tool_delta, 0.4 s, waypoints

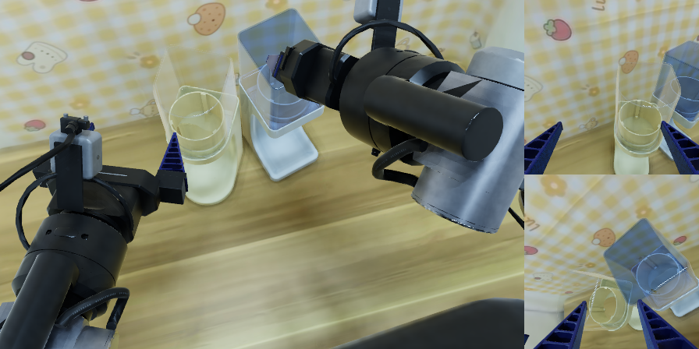R 34 494 328, -44 58 68, 83 56 6, 51. L -162 543 261, 12 32 94, 99 0 -13, 103. Camera 867, 0 93 36, 100 0 0

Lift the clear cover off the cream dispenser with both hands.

R446459542490497526499 L482545508490496503500
